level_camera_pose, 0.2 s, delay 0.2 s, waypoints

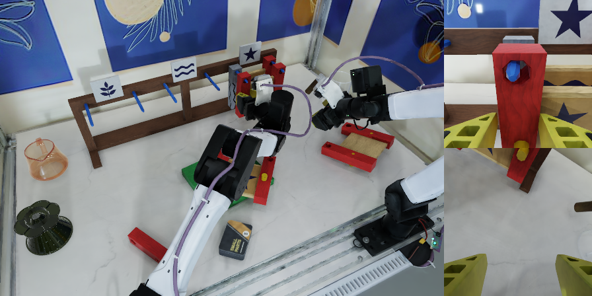R 298 584 748, -41 61 68, 65 -33 68, 56. L 78 564 808, -45 1 90, 89 2 45, 33. Camera 693, 0 70 71, 100 0 0
R574646437459561568565467568056 L520641452455501590589502545033

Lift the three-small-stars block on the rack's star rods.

R574646437459560568565467568057 L520640452455500590590499545000
